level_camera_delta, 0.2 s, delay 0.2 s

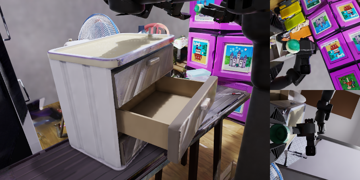R 298 25 933, -82 -13 -56, -50 -32 81, 38. L 251 13 885, 78 19 60, 38 -90 -21, 61. Camera 457, -3 40 91, 100 7 0

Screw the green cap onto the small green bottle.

R500498497500500503489 L496494504498503497499
